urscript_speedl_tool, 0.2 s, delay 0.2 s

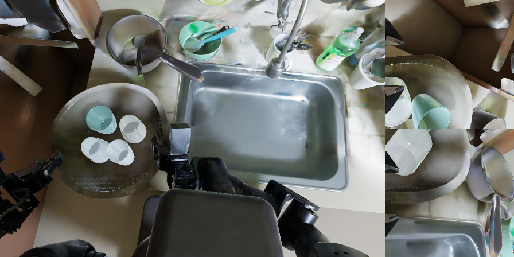R -71 756 175, -26 68 69, 96 26 10, 54. L -401 729 109, 2 75 66, 93 -26 26, 54. Camera 985, 2 96 27, 100 -2 0

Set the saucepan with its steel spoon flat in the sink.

speedl(in_tool([0.003, 0.008, 0.000, -0.01, -0.01, 0.01]), a=5) # right
rq_move(126) # right
speedl(in_tool([0.000, 0.000, 0.000, 0.00, 0.00, 0.00]), a=5) # left
rq_move(126) # left
